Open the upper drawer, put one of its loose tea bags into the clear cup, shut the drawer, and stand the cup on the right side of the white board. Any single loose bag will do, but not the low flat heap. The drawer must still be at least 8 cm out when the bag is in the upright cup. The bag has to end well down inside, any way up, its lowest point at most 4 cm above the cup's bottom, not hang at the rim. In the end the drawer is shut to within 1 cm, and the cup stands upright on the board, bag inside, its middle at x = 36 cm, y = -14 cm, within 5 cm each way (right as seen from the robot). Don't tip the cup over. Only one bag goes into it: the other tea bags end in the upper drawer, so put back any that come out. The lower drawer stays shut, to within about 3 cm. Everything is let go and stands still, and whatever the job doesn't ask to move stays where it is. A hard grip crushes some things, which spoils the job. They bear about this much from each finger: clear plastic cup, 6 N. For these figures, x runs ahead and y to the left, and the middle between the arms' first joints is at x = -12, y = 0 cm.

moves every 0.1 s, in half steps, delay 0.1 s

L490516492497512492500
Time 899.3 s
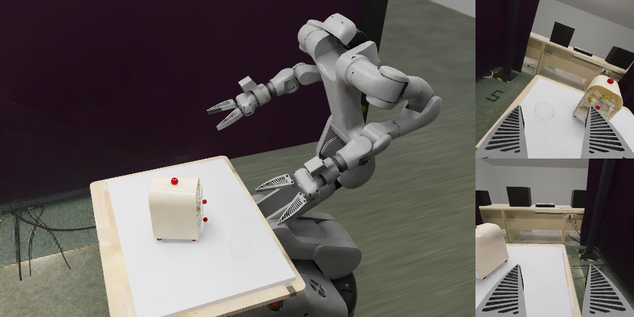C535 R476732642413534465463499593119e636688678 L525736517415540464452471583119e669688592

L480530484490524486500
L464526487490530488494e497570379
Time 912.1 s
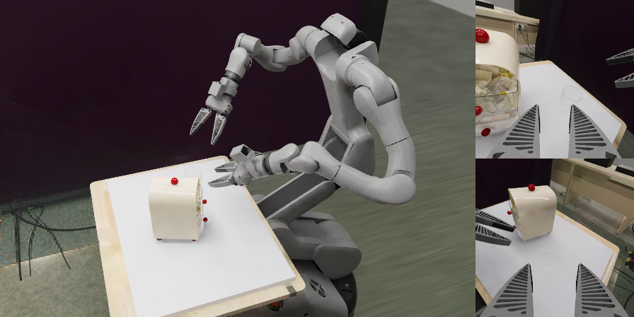C535 R469738615462571441411490545083e541702717 L481750574423551537529476593055e624707508

R470492482511482498500 L537508465515484499500
R471488480511482498494 L533508463516484497494
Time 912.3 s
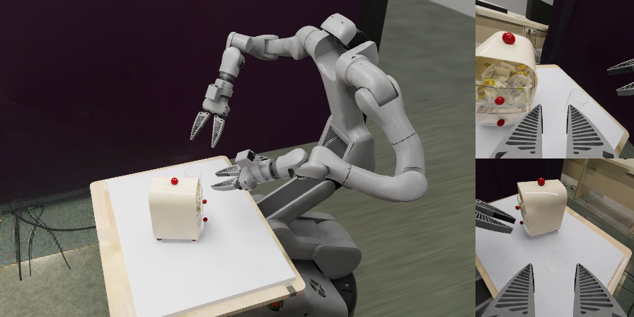C535 R468739612470575441407491537078e532692720 L484750568420549535522471593047e632705510

R477496470515478495494 L528500444518480498493
R459472478509484504500 L523504457515484499500
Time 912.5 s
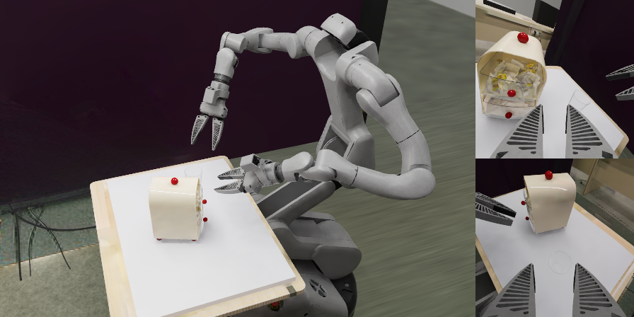C535 R470742610478580443404495529073e526685720 L486749563418547532516466592042e637704512

R451462471507482503494 L519506456515482499493e545504539
R465478468510478497494 L513500443517480500493e542506542
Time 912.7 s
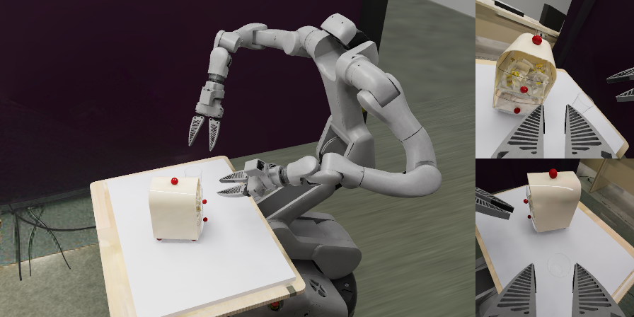C535 R467742608483582445403495522070e519681717 L488749558416545529511461591038e643703515

R465466463506482500500 L511502453517482500500
R473468469504486501495 L499504463509490499500
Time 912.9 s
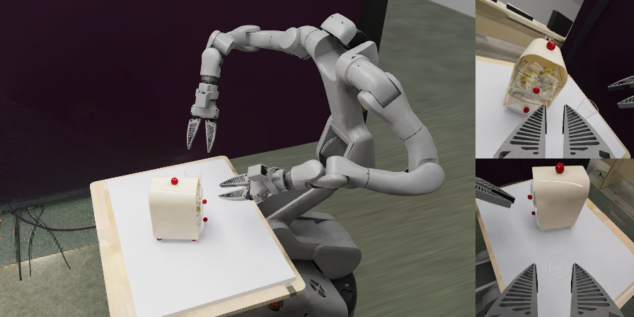C535 R465742606489585448401496514065e512681712 L488749552414543526505456590032e646704518

R483482477504490500494 L491504469
R486486482504492500500 L485500471
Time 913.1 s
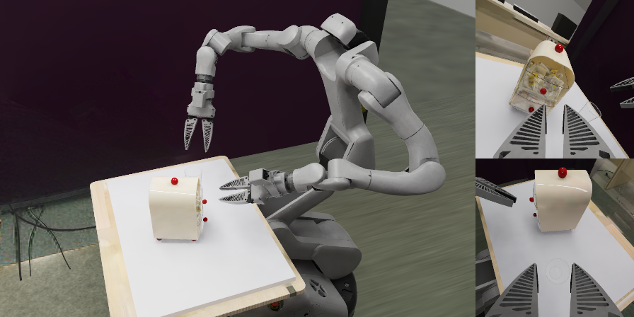C535 R464740603492586449401497510061e508681708 L488749549413543525502453588032e647704519

R489490485503492499500e477474487 L487500478
R489492489502494501500e483472494 L489500483
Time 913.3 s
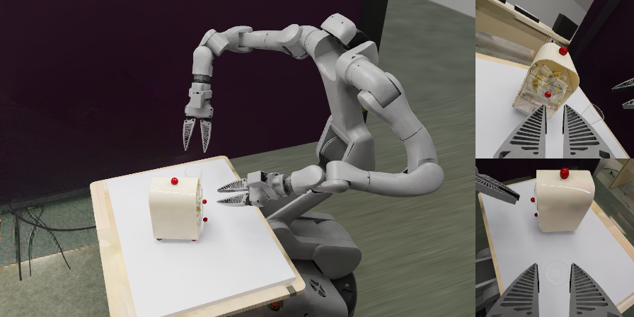C535 R463741602495587450400498506060e505679706 L487749546413543525502453588032e646704518

R485484490501496503500 L490500486
R492490493 L492500486
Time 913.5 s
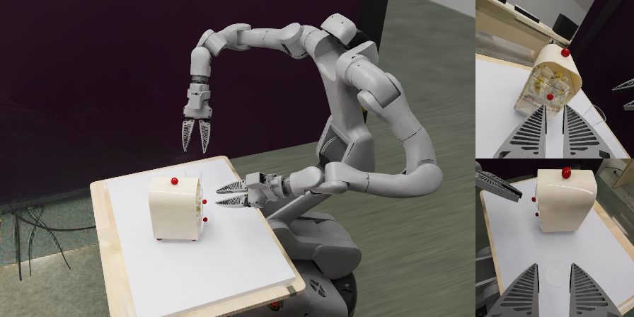C535 R462740601496587451400498505060e504677705 L486749545413543525502453588032e644705518

R495494492500496500500 L493500489
R497500497503496499500 L495500490
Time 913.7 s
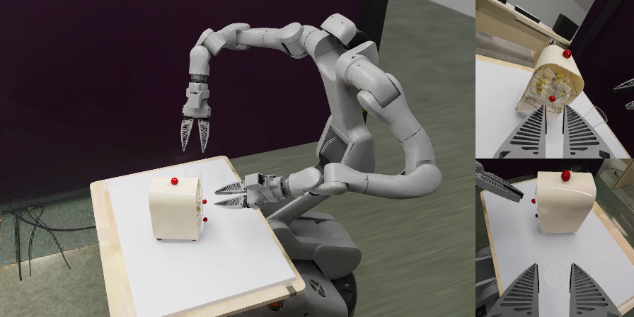C535 R462740601496587451400498504060e503676704 L485749544413543525502453588032e644705517

R495496492 L495500490
R495496492501496498500e489480496 L495500490
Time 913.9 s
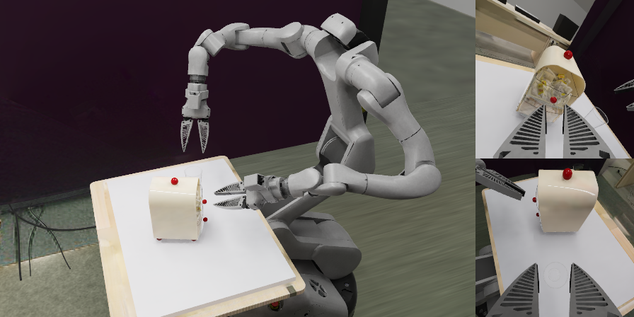C535 R462740600497588452400498502060e502676703 L484749543413543525502453588032e643705517

Re492480499 L498500495
R489484496
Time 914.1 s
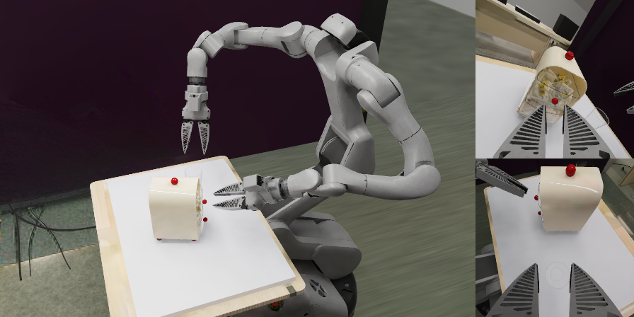C535 R462741600499588453400500501060e501675703 L484749542413543525502453588032e643705516

R498494499
hold
